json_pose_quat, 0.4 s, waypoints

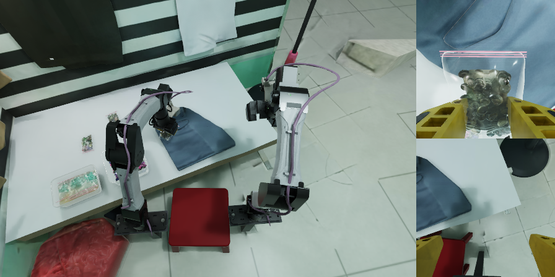R 278 -269 317, 50 2 -86, 3 -100 0, 94. L 376 119 99, 4 -3 -100, -46 -89 1, 39. Camera -200 -38 949, 52 -3 -85, -7 -100 -1
{"right": {"position": [0.278, -0.269, 0.317], "rotation": [0.004, -0.965, -0.017, -0.260], "gripper": 0.094}, "left": {"position": [0.376, 0.119, 0.099], "rotation": [0.009, 0.971, -0.238, 0.024], "gripper": 0.039}}

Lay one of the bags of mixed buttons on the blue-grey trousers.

{"left": {"position": [0.344, 0.004, 0.088], "rotation": [0.015, 0.914, -0.405, 0.037], "gripper": 0.033}}
